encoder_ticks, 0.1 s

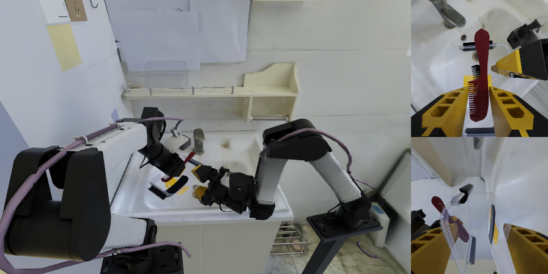R joints 74 133 45 87 32 90, 219 131 76, 75 66 -1, -1 -1 -100, 74. L joints -16 60 43 -46 17 32, 226 198 137, 35 -39 -85, -78 -63 -3, 32. Camera -280 197 577, 82 -17 -54, -20 -98 0
2888,3563,2563,3038,2415,3072,74,1868,2729,2539,1526,2239,2412,32

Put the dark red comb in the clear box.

2888,3563,2563,3038,2415,3072,67,1893,2748,2462,1579,2254,2440,25
